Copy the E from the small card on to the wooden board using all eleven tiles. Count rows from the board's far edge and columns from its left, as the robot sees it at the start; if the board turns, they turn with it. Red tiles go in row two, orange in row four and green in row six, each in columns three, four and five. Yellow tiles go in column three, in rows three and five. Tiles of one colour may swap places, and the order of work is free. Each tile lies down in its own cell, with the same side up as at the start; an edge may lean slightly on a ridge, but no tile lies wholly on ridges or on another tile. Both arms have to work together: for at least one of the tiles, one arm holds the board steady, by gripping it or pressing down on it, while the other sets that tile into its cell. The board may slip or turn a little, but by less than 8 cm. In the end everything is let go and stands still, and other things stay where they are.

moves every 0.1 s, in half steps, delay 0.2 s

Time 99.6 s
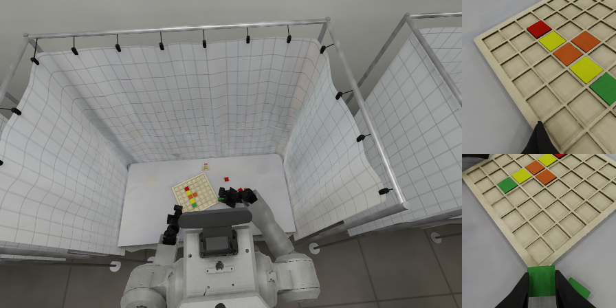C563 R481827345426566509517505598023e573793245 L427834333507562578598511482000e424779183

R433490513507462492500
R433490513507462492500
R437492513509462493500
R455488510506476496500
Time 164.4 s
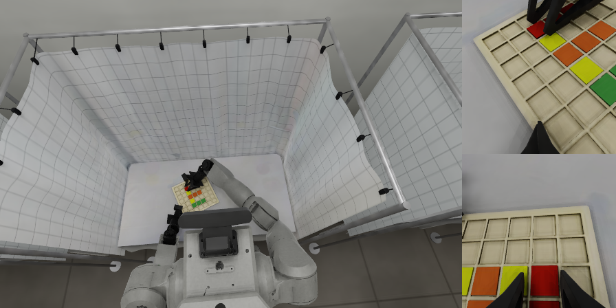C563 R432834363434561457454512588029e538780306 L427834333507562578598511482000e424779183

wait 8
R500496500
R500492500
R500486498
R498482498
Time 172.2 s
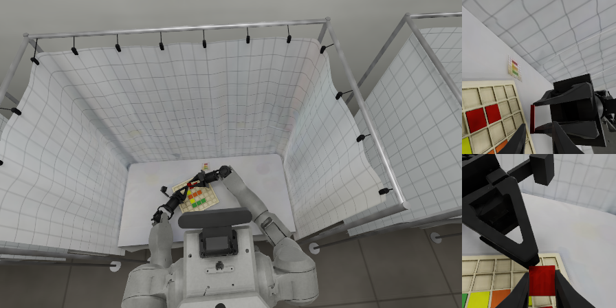C563 R439814362406521473470486594022e550790287 L437813360552518583548413488023e431792209

L507504513e483500509
L505506510e480500504
L504504504
L500502506
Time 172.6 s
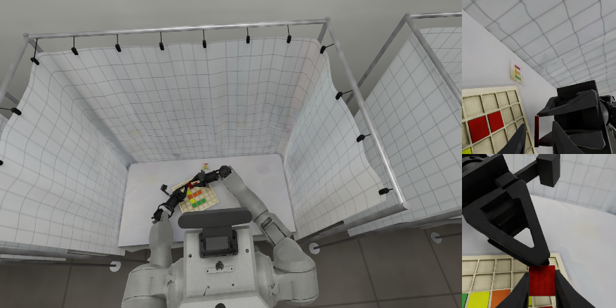C563 R439814362406521473470486594022e550790287 L438813363552518584549414489023e430792211

L500502504
L500502504
hold
hold
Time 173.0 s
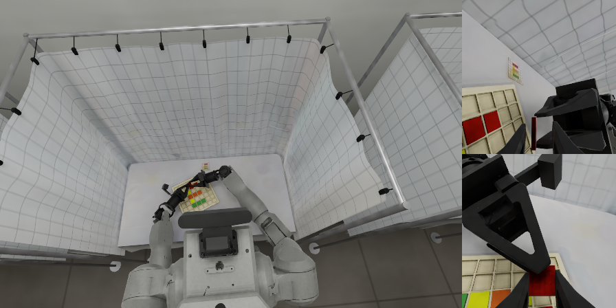C563 R439814362406521473470486594022e550790287 L438814363552518583549414488023e428792211

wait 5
R502498500
R504494498
R504496500
R504500500
hold
R500504498
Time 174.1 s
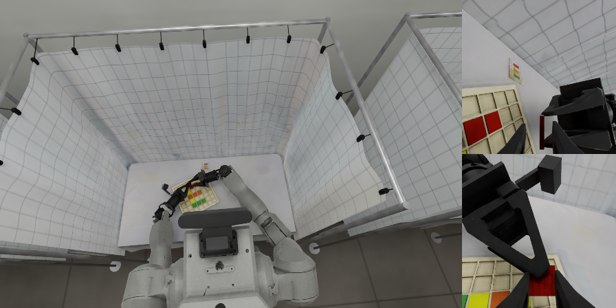C563 R440813363406521473470485594022e551790287 L438814363552519583549414488023e428792211

R500504498
R500504498
hold
L498498500
L496494502
L498496502
L498494502
L498496502
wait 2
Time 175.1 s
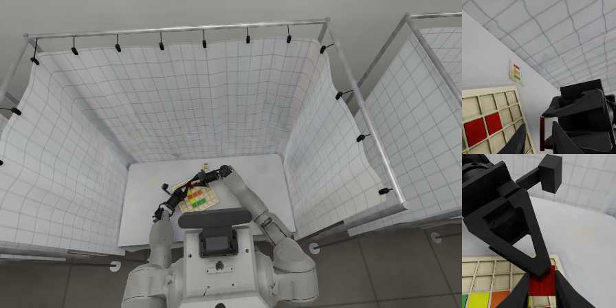C563 R440813363406521473470486594022e551790287 L438814364552519583549414489023e428792211

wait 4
L502498500500500500490
L504496500500500500490
L502496500500500500494
L502496500
hold
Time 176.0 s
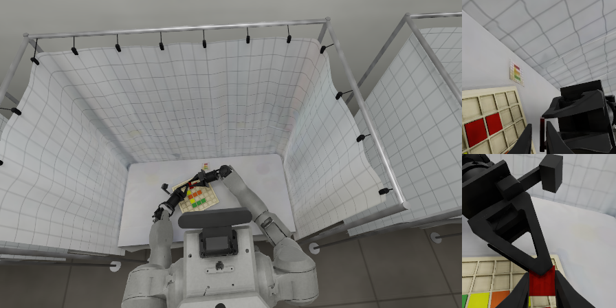C563 R440813363406521473470486594022e551790287 L438814364552519583549414489013e428792212

hold
L502498500
L502496500
L502498500500500500495
L502498500500500500495
L500500500500500500495
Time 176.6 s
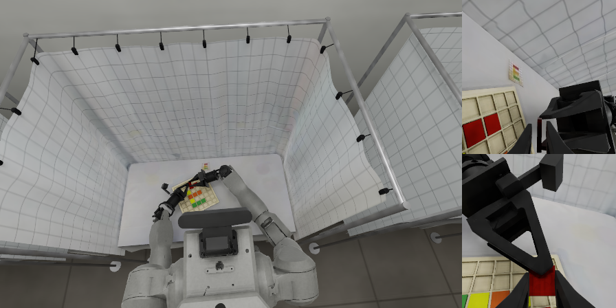C563 R440813363406521473470486594022e551790287 L438813364552519583549414489011e428792212

L502500498500500500495
hold
hold
hold
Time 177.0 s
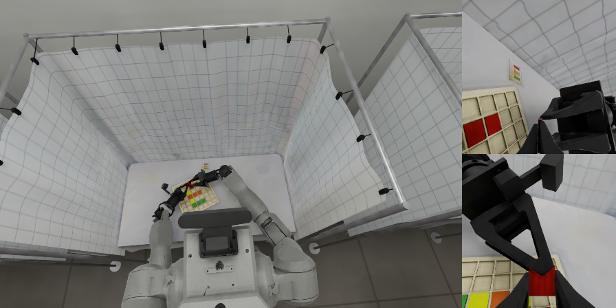C563 R440813363406521473470486594022e551790287 L438813364551520583550414489003e428792212

L500498500500500500507
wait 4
R502500500500500500522
R502500500500500500522
R500500500500500500513
L498504500
hold
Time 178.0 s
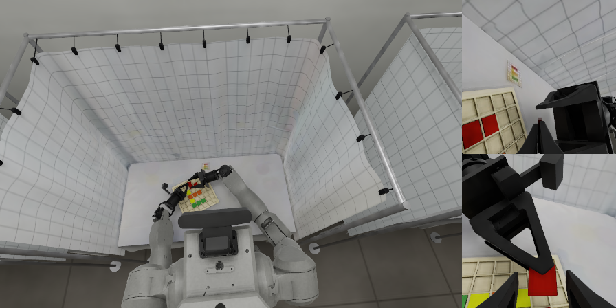C563 R440813363406520473470486594042e551790287 L438812364552519584550414489003e428792212

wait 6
L496498500
L492496497
L483492493
L475486490
L477490492500500506500e463492489
L484502495495498512500e459490489
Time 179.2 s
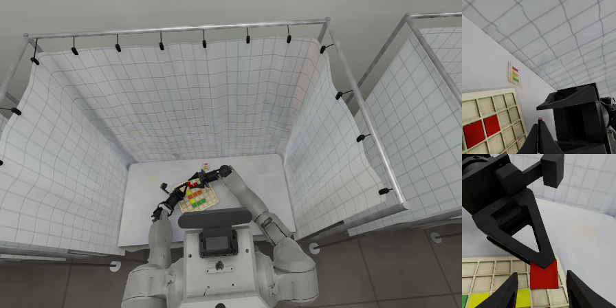C563 R440813363406520473470486594043e551790287 L436811364552519584549414489003e427792211

L480512496490498523500
L476510496490498531500
L474510496489496535500
L472512494489496535500
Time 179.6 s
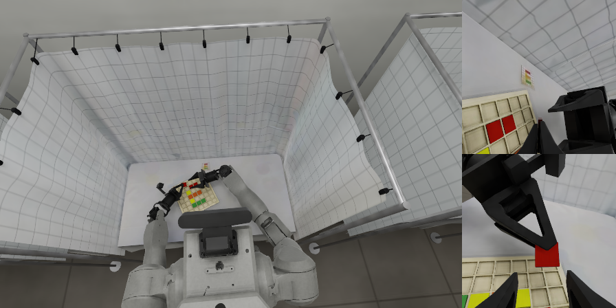C563 R440813363406520473470486594043e551790287 L430812363547528584559419494003e421791210

L472514494489498535500e454488494
L474516494487498533500e450488498
L468514495487498535500
L468512497489498535500
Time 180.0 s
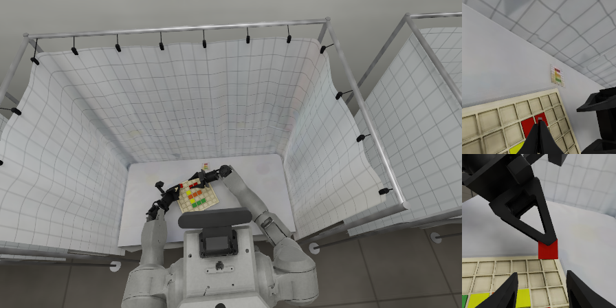C563 R440813363406520473470486594043e551790287 L425815362535546581577436503003e416790209

L470512498489496535500
L476514496487498533500e461490509
L472510500489498533500e453488514
L468508501489498535500
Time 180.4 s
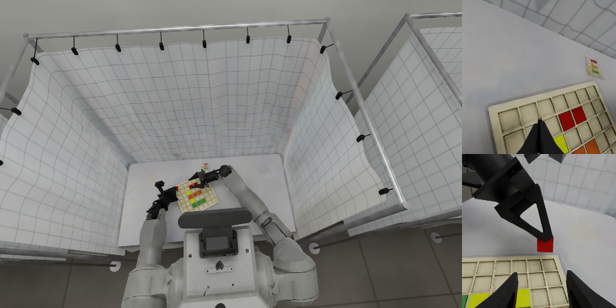C563 R440813363406520473470486594043e551790287 L418820360519561577590458511003e409788210

L466510501489496537500
L474510502489496535500e466494523
L478514500487498533500e460490525
L466512501487498535500
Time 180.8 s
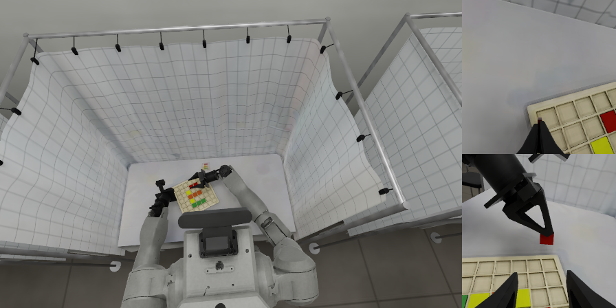C563 R440813363406520473470486594043e551790287 L411823360499570571597484517003e403787213

L459510505489496535500
L470514504489496533500e472494528
L490512501493500517500e466490521
L484506503495500518500
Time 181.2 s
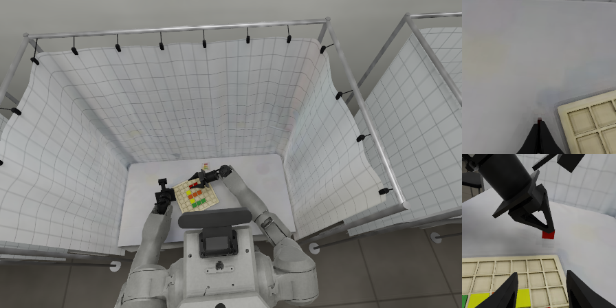C563 R440813363406520473470486594043e551790287 L405825359479574564597510520003e398786217

L470504504494496522500
L480506504494498520500
L498508502495500512500e491498515
L492508499495498516500e493500515
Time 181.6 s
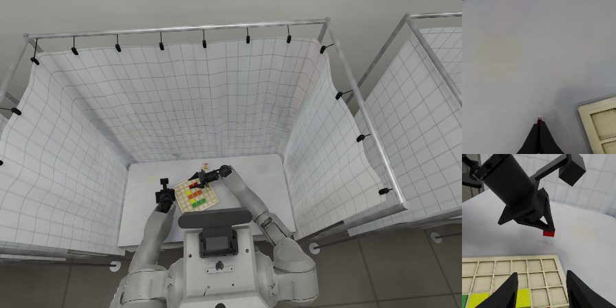C563 R440813363406520473470486594043e551790287 L401827359468573560595524520003e395785220

L486506503492498519500
L484506503492498519500
L492504503495500514500
L496504502497500510500
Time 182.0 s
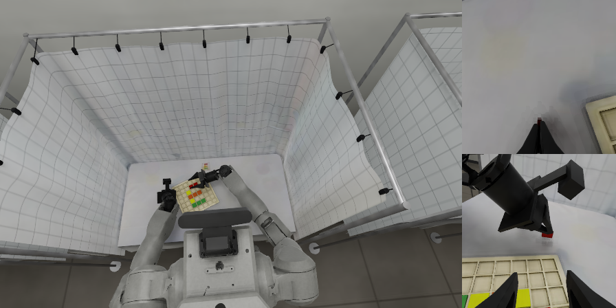C563 R440813363406520473470486594043e551790287 L400829359459572556591536520003e394785223

L498504502e516508501
Le516508501
L506504500
hold
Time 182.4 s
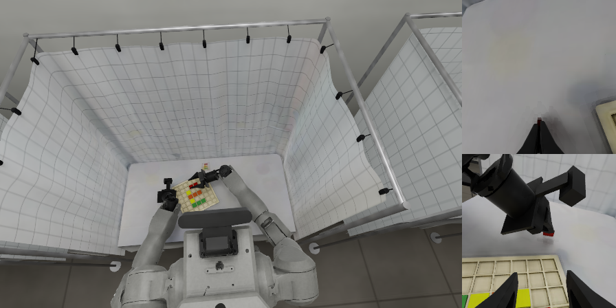C563 R440813363406520473470486594043e551790287 L399830359454570555588543519003e395786224

hold
hold
L500506500
L500512500
L500512500
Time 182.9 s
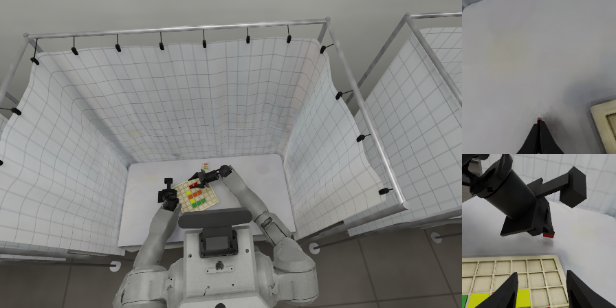C563 R440813363406520473470486594043e551790287 L399830359455570555589542519003e396787224

L500510500
L502506500e514506497
L502504500e516506497
L506502500500498498514
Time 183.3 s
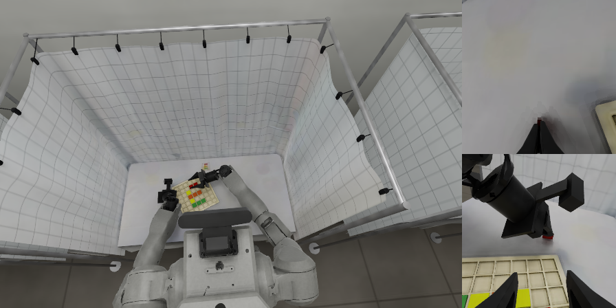C563 R440813363406520473470486594043e551790287 L399832359454570555589542519003e397787224

L504502500500498498512
L502502498500500500507
hold
hold
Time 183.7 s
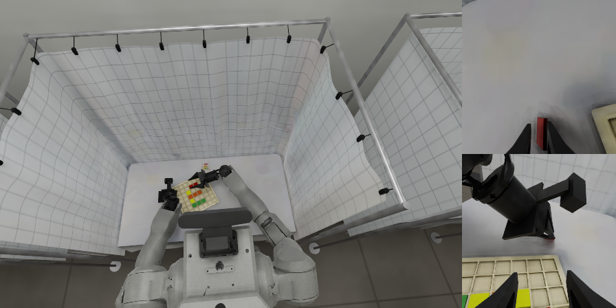C563 R440813363406520473470486594043e551790287 L399832360454570555589542520014e399788224

hold
L502500500500500500514
L500500500500500500514
L500496500500500500524
L500494500500500500517
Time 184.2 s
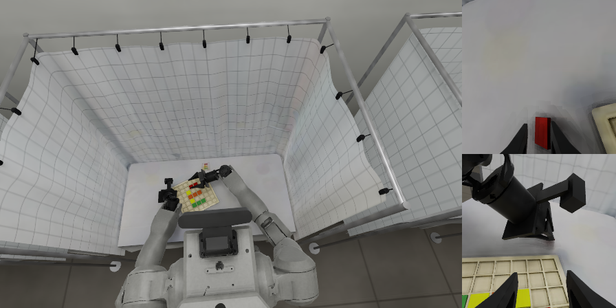C563 R440813363406520473470486594043e551790287 L399832360454570555589542520023e399788224

L500492500500500500517
L500492500500500500509
L500492502500500500505
L500494502
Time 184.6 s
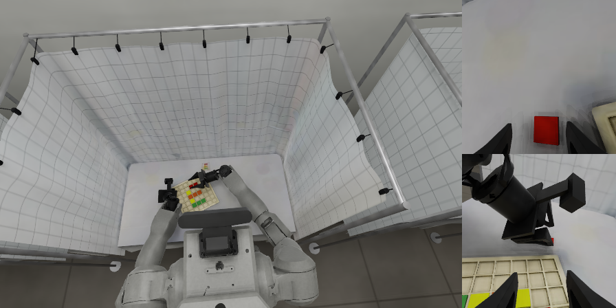C563 R440813363406520473470486594043e551790287 L399831360454570555588542519049e399788224

hold
L500496502
L500496502
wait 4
L500492500
L500484500
L509478491502506496500
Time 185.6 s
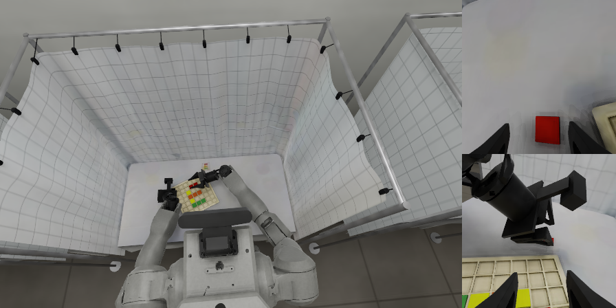C563 R440813363406520473470486594043e551790287 L399831359454570555589542519051e398788224

L520478481505510492500
L535488461509518491495
L544496447511522489495
L534500451507518491495
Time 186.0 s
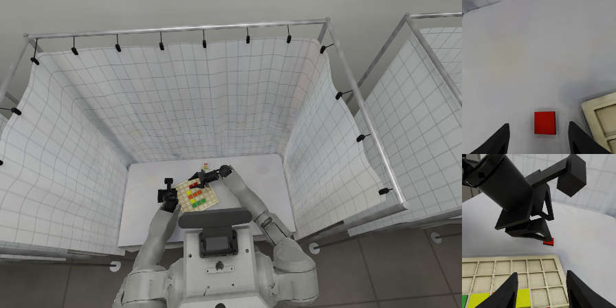C563 R440813363406520473470486594043e551790287 L402826358460570559591538517050e396786221

R490504499498500496500 L538506449505518490495
R480508498499502492500 L548504450507520487495
R476508496499502492500 L548500450507520489495
R458514495499504488500 L540508445505518490495e449452462
